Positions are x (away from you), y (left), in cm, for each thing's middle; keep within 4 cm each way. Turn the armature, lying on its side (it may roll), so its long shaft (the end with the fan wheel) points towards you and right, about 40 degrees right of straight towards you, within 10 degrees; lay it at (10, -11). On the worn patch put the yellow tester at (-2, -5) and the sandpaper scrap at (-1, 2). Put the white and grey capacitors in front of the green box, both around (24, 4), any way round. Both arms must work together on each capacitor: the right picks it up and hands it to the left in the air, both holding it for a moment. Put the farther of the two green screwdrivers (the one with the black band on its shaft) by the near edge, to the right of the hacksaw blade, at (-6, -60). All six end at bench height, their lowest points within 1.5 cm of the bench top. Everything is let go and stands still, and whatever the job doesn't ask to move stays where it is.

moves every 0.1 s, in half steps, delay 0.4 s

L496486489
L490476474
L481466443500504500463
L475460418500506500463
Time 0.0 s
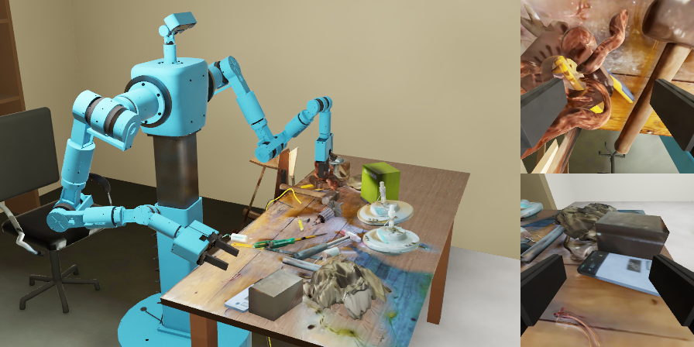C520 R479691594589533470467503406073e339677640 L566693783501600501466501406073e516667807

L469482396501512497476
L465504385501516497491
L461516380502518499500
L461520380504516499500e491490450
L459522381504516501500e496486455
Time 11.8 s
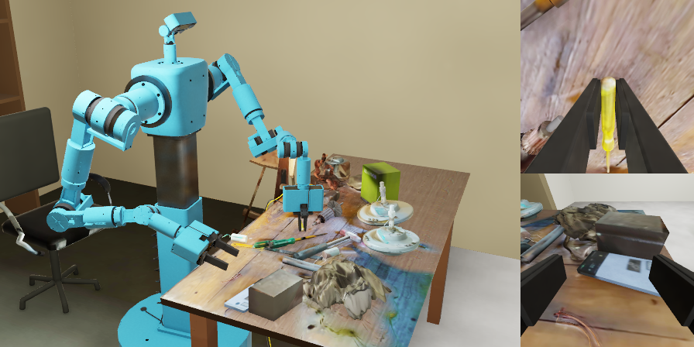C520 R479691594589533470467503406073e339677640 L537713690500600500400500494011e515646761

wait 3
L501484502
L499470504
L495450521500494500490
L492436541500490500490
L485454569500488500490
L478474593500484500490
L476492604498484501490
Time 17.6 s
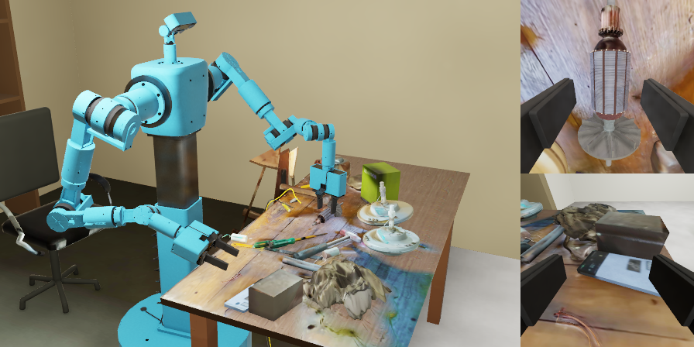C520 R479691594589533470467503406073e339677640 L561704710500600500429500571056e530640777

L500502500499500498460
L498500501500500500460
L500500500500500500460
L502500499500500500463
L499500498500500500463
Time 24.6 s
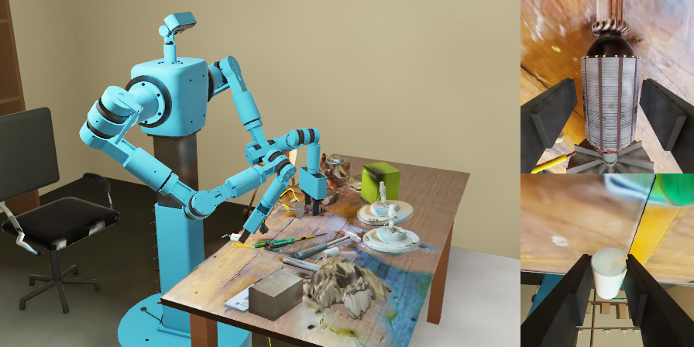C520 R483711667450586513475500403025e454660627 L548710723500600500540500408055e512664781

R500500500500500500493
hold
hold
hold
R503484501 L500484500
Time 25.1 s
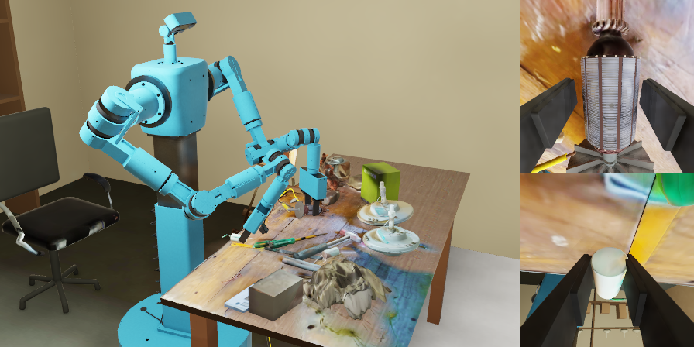C520 R483711667450586513475500403024e455660627 L548710723500600500540500408055e512663780

R503468501499504498490 L500470500
R517450507492520495490 L509442490498492501500
R531434514486532490490e523474494 L517418483498486501500e539450479
R554448525482548485490e526470495 L534414464500484500500e550428469
R572468527479562482490 L551420452501480497500
R577482532481566483490 L555432442499478498500
R581490537484568485490 L557444439500478500500
R581492537488570485490 L542460457500484500500e536420476
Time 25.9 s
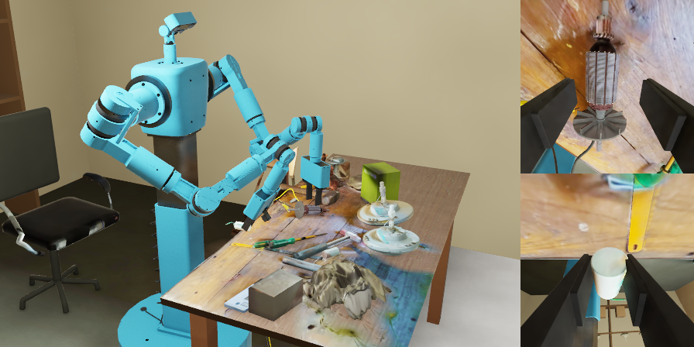C520 R488700669458589515455494411024e458657627 L551696720499600500547500412055e517655776

R584492538492570484490e515482512 L527474473500492500500e533442497
R582492538495572487490e513482508 L516488492
R582492532498572488490 L504494499
R581492535504570488490
R579492537509570488490 Le518490519
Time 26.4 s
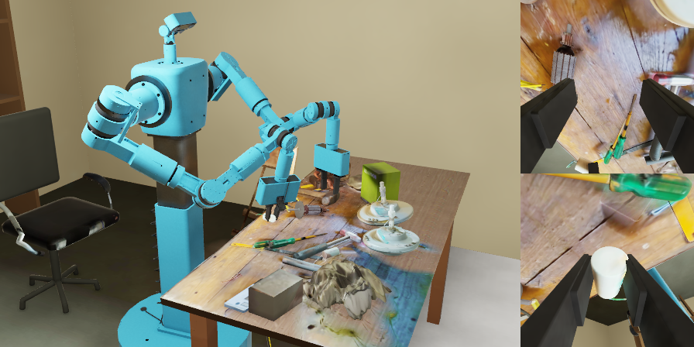C520 R510696678485597520408493461024e462653633 L564682706499600499562500421055e526634765

R579492537513572489490e505490513 Le523486522
R580492539516570490490e506488511 L504500505
R577496530516564492490
R573494531520562491490
R549496525515544495490 Le514490514
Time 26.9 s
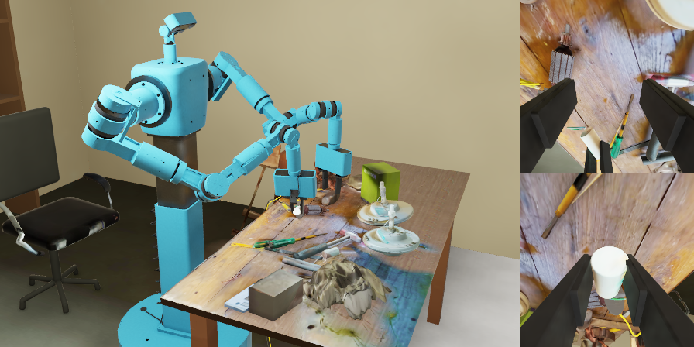C520 R532694687510597523403504524024e464650638 L564681705499600500563501422055e529630766

R529498515509524497490e510488492 Le517486517
R513500506506510498490e505494490 L503500503
R503500497
hold
hold
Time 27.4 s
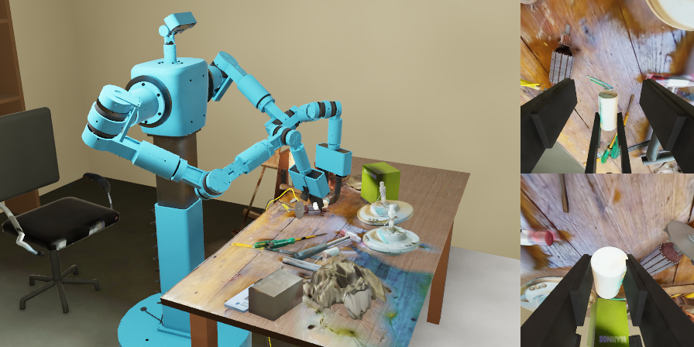C520 R552692696533590527436501577024e464648642 L564681706499600500563501422055e532628769

L497510497
L492520495
L483538489499504498500
L477556483
L477550485e491518499
L483540487500502500500e496510499
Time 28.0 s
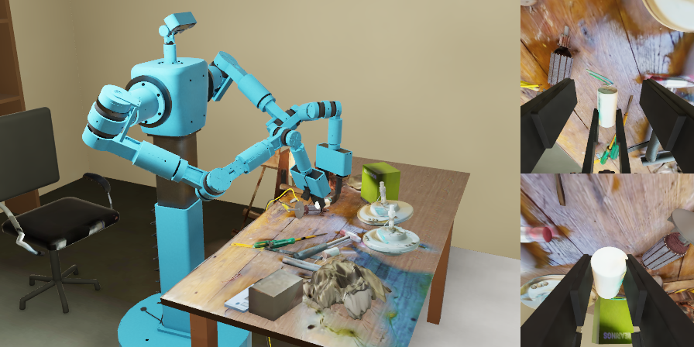C520 R553692697535590527438500578024e465648641 L564682705500600500563500422055e532628769

L492526495
L493514498
L497506499501500502493
L499500498500500500493
L500498500500500500487
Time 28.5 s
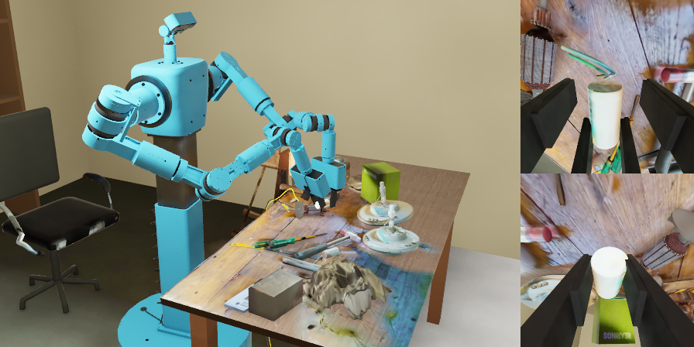C520 R553692697535590527438500578024e465648641 L560693701501600499561499420055e530633769

L500500500500502500487
L500500500500500500487
L501502502500500500487
L500500500500500500487
L500500500500500500487
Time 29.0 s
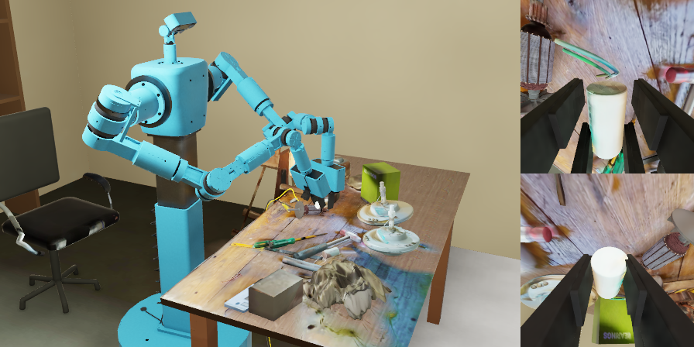C520 R553692697535590527438500578024e465648641 L559695701500600499561499420038e529633769

L500500500500500500487
L498500501500500500493
L500500500500500500493
L500500500500500500493
hold
